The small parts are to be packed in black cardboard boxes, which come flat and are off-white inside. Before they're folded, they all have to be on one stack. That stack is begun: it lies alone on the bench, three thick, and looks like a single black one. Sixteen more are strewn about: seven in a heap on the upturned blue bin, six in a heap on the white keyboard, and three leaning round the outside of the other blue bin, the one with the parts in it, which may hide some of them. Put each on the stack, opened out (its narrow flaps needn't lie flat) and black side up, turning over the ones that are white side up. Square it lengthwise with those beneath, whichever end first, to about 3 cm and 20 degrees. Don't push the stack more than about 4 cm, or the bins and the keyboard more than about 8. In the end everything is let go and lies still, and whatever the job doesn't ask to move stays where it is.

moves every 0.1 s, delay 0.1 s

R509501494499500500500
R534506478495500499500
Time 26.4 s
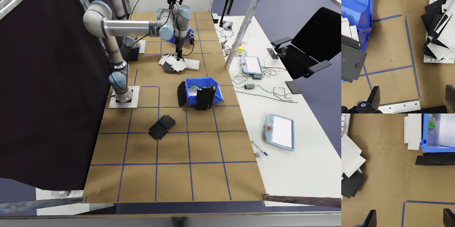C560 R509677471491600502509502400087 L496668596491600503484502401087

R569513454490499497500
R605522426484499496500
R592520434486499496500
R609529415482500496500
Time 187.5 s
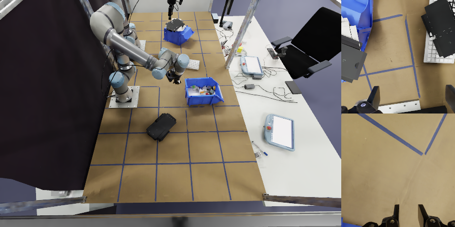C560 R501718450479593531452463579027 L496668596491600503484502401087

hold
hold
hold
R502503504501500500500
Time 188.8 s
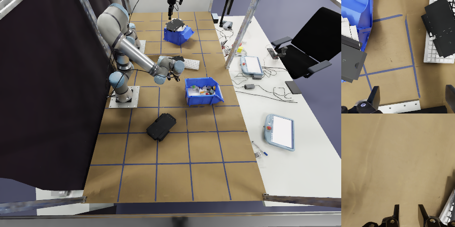C560 R504736483491583555465446577027 L496668596491600503484502401087

R458525616530514508500
R451516606529512509500
R451507589525509509500
R459502565519506508500
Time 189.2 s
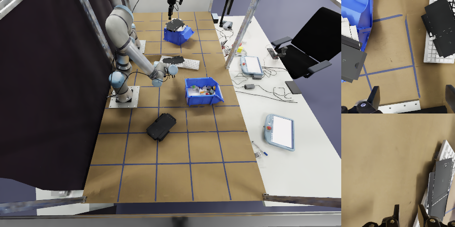C560 R496743510495568573477428565027 L496668596491600503484502401087

R472500541513503506500
R483500523507502504500
R491500512504501502500
R496501505
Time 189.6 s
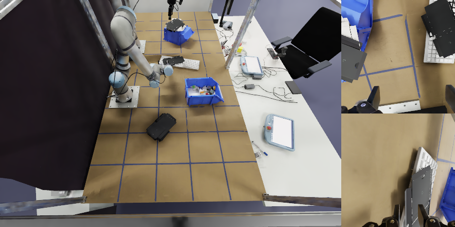C560 R488743522495557582484419556027 L496668596491600503484502401087

R498501502
hold
hold
hold
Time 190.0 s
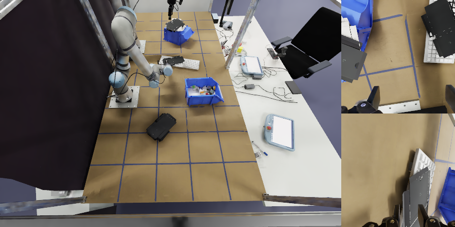C560 R487743523495556582484418555027 L496668596491600503484502401087

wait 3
R500503505
R500507510
R499510515
R499511518
R499511518
R499512519
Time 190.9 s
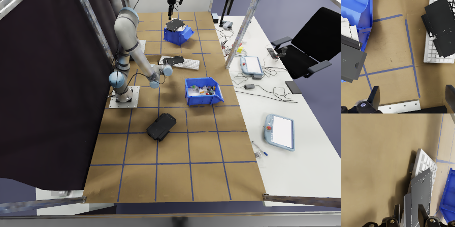C560 R486746526495556582485418555027 L496668596491600503484502401087

R499512520
R499513520
R500513521
R500511518
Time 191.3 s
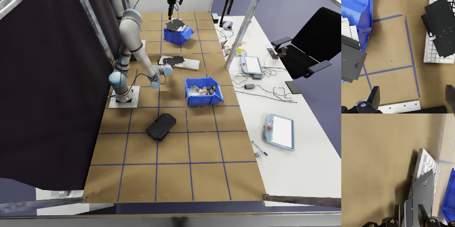C560 R486749531495556582485418555027 L496668596491600503484502401087

R500509515
R500507511
R500505508500500500490
R500503506500500500490
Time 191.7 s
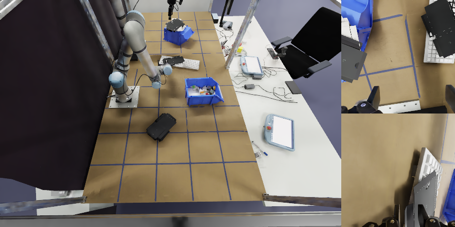C560 R486751535495556582485418555027 L496668596491600503484502401087

R500502506500500500490
R500501505
R500494503503500500490
R501488501506500501500
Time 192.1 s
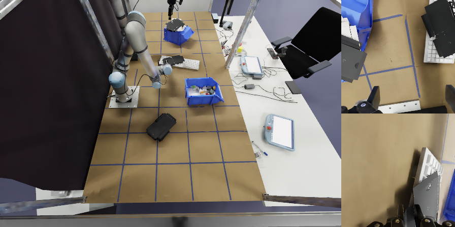C560 R486752536495556582485418555017 L496668596491600503484502401087

R501487500506500501500
R501484499507500502493
R500481500509500502495
R499478502510500503493
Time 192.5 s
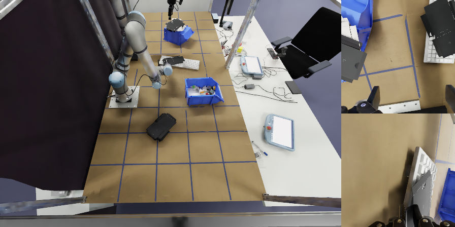C560 R486749536494552585486415551013 L496668596491600503484502401087

R499476503511500503493
R499476505512500503493
R499476506512500503494
R499481505509500502491
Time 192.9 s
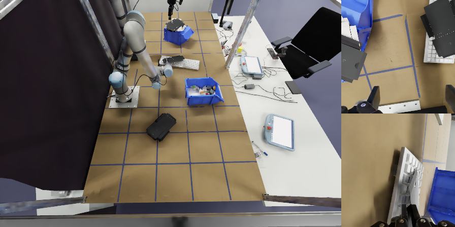C560 R486744537492545589488411544008 L496668596491600503484502401087

R500485503507500501493
R500484501506500501494
R501482498507500502495
R501481497508500502500
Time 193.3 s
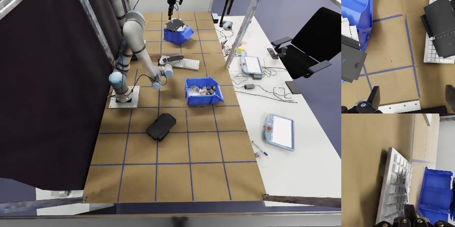C560 R485740538492538592490408537002 L496668596491600503484502401087

R502478496509500502500
R502476496509500502500
R502477496509500502500
R502482497507500501499
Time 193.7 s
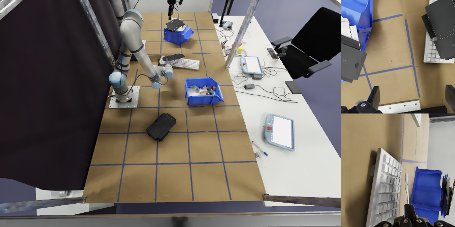C560 R485736537491531594492405531001 L496668596491600503484502401087

R502488498505500501499
R502492499
R502495500
R501497500
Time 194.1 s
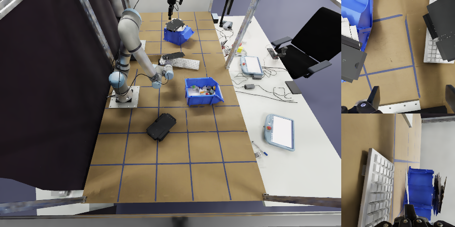C560 R485732536490527596493404526001 L496668596491600503484502401087

R501498500
hold
hold
hold
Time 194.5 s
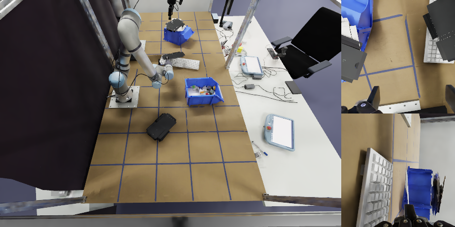C560 R486732536490526596493404526001 L496668596491600503484502401087

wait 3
R503500497499501499499
R510500487497501497499
R520500472494502493499
R531498453490502489499
R539496432487502485499
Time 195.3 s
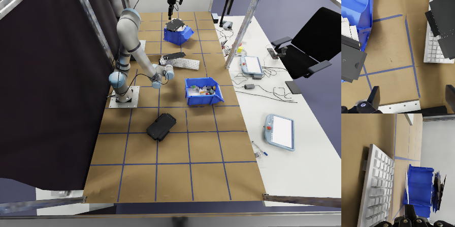C560 R488732533492529596491404528001 L496668596491600503484502401087

R543492411483502482499
R542487392480500481499
R534482377478499480499
R523484401483498485499
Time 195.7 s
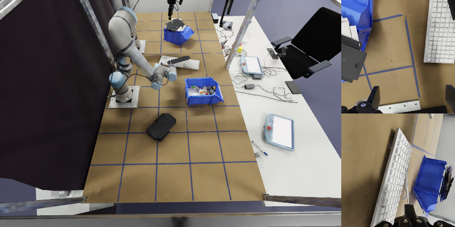C560 R499730514499541591478411540001 L496668596491600503484502401087

R511479394482496485499
R499473389482494486499
R486465379481492486499
R484471404485493490499
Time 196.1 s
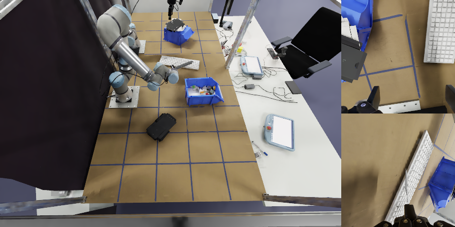C560 R503725488503555584465422552001 L496668596491600503484502401087

R472466404485492491499
R462463409486491492499
R452458410486489493499
R446456417488489493499
